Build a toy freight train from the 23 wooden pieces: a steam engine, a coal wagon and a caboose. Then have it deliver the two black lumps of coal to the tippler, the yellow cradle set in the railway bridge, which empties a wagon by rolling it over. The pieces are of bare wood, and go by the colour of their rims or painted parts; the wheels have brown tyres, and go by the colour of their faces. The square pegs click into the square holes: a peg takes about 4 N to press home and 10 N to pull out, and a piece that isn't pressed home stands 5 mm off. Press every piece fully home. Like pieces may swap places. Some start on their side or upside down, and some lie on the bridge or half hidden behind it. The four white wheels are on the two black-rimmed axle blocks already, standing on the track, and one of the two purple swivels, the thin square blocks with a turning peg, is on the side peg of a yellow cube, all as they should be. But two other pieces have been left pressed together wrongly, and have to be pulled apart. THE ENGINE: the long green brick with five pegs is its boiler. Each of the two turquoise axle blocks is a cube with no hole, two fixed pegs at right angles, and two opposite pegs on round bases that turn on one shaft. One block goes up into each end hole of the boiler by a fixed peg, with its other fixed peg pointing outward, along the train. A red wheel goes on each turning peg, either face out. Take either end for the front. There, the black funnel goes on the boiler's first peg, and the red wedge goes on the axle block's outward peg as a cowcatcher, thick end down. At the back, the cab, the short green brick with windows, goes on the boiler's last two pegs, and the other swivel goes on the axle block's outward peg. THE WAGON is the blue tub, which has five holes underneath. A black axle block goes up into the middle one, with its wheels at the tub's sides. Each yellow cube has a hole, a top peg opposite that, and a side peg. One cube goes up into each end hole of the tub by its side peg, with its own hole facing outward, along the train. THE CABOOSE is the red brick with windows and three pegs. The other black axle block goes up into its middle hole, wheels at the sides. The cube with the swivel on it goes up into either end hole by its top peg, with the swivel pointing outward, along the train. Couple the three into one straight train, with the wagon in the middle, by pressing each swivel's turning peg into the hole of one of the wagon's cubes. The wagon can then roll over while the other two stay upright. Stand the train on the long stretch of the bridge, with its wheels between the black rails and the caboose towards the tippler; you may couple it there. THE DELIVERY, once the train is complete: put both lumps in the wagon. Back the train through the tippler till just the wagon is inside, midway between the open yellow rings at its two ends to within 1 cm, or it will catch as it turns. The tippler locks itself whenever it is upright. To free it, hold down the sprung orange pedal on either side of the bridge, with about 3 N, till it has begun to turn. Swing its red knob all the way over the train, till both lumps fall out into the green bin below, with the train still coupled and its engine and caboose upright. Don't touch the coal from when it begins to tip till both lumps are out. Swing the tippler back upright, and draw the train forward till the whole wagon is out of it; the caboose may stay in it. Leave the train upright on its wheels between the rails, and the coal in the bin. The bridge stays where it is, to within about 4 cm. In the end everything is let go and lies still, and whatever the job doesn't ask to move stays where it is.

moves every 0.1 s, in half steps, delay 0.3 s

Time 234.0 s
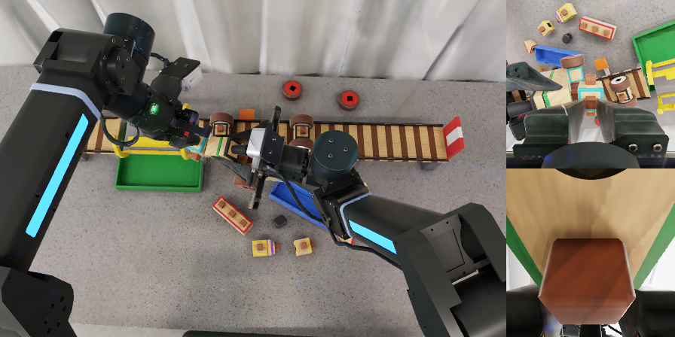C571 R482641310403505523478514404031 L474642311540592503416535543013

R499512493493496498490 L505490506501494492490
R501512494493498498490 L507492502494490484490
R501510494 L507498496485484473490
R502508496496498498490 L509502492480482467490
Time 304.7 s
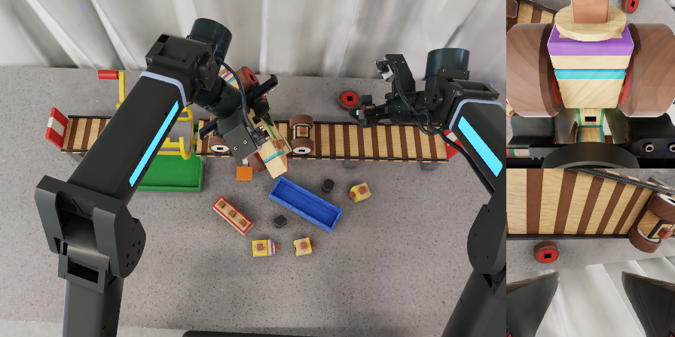C571 R556676346455581538411465470066 L504658325559581497578444530031

R506540547507496484500 L485502513512508505490
R509550555508496478500 L482502515516510507490
R506552547506496479500 L479500515518510506490
R500544541504496483500 L483500514518510506490
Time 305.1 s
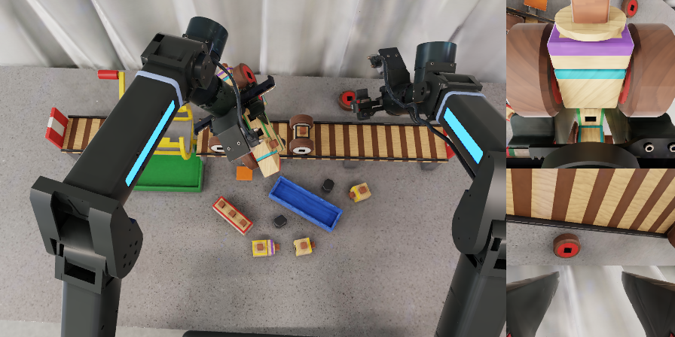C571 R560683354467584542407478470066 L501659327556583500581445522031

R497536537505496488500 L485500513515510506490
R496532527502496490500 L487502513512508505490
R490522513502494496500 L491502508507504505490
R484522508499494498500 L491502508508504504490
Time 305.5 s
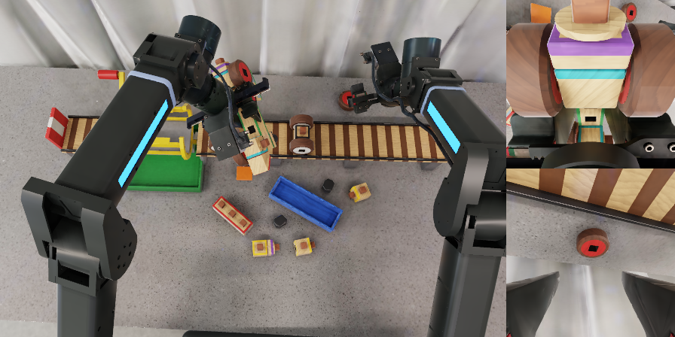C571 R564691364479586546405493470066 L498659329554584504583446512031

R482524510 L491500508508504504490
R482528507498494501500 L491500510508504504490
R483528504497494500500 L491500510508504504490
R484522506 L492500509508504504490
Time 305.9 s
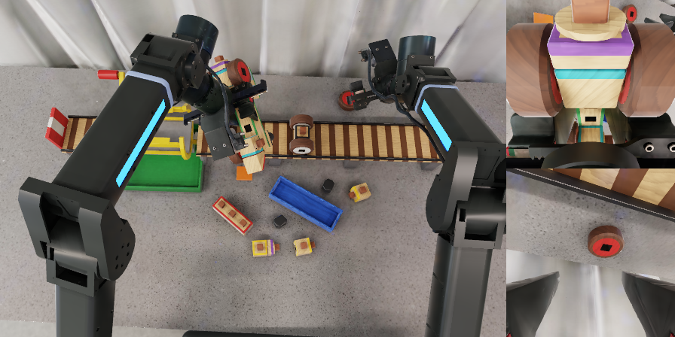C571 R566693368484586548405499470066 L496659330553585506585447506031

R482522507500494500500 L492500509508504504490
R483524504 L492500509508502504490
R481522503 L492500506505502503490
R480516501 L495500507
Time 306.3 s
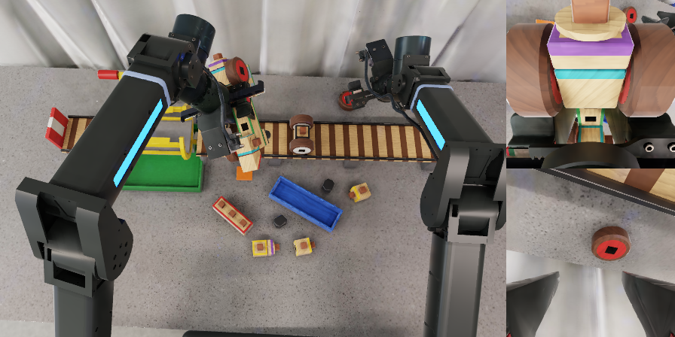C571 R566696369486587548405501470066 L495659331552585507585448503031

R480510498 L497500505
R480510498 L497498505
R482512497 L498500504
R481512495497496503500 L498500504
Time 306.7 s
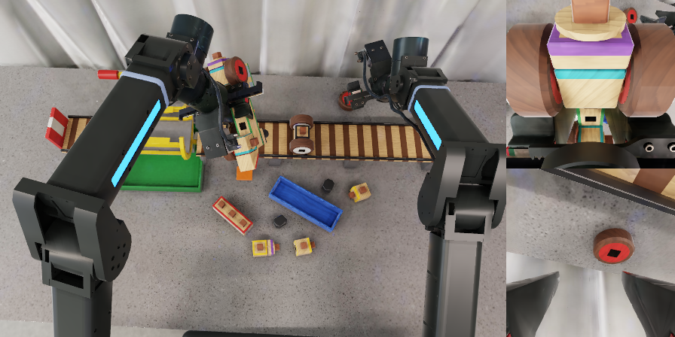C571 R566697370487587548405502470066 L494659331551585508586449500031

R483510496 L498500504
R487504497
R494502499
hold
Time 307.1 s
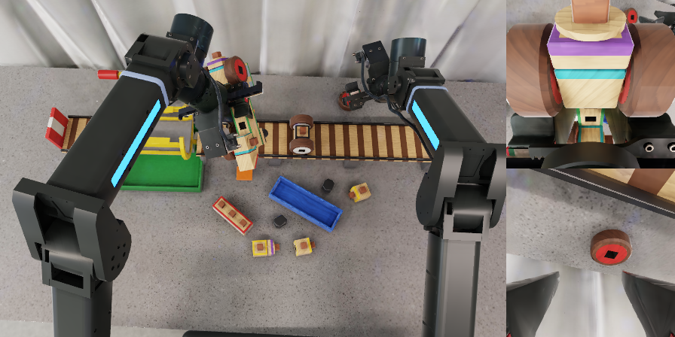C571 R565698370486587548405502469066 L494659331551586509586449500031

hold
hold
hold
hold
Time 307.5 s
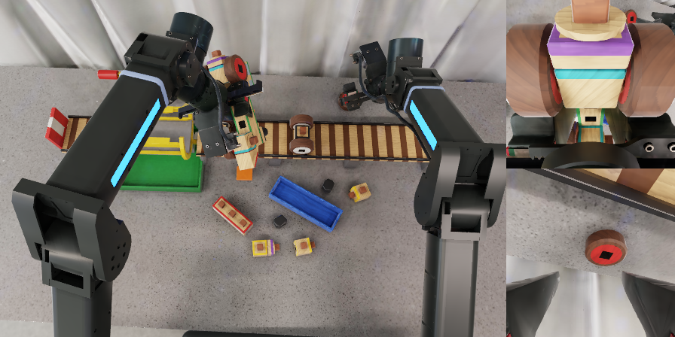C571 R564699370485587547405501468066 L494659332551586509586449499031

hold
R488506486500498500500
R477512475
R474518488503496500500
R478512511507498499500
R488512517507500499500
R495518509
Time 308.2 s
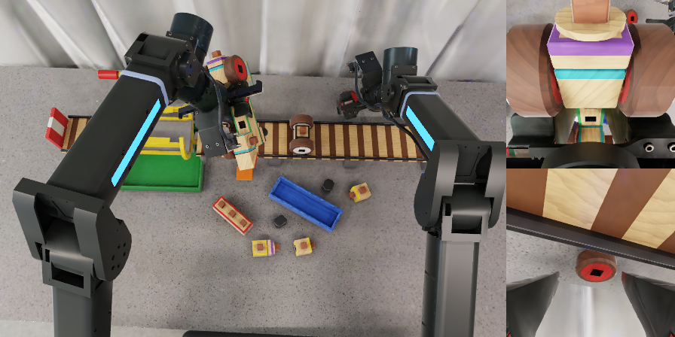C571 R561703366484588544406499467066 L494659332551586509586449500031

R498516507
R500510513
R500510513
R500512510
